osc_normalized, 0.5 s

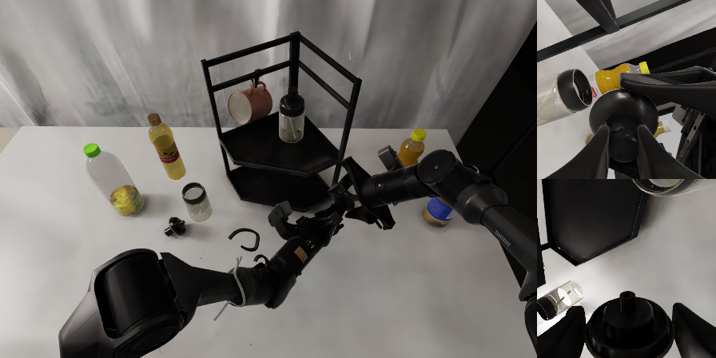R 378 -127 167, 28 55 -79, -53 -59 -61, 62. L 353 -109 167, 77 -63 -6, -19 -32 93, 22. Camera 2 1 717, 62 5 -79, 5 -100 -3

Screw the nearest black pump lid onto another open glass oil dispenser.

[0.028, -0.082, 0.053, -0.007, -0.009, 0.004, -0.48, 0.000, -0.002, -0.005, 0.006, 0.003, -0.002, 0.63]
